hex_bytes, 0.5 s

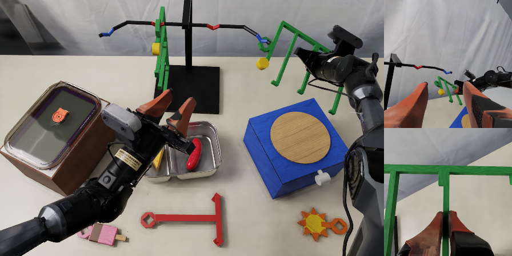R 327 690 598, -4 71 70, 87 37 -32, 8. L -22 505 352, 57 -17 80, 75 -28 -60, 45. Camera 849, 0 86 50, 100 0 0

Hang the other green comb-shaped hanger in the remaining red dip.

8A47954F58C59B4BE2FFF8017F77FC7FE7F6801929
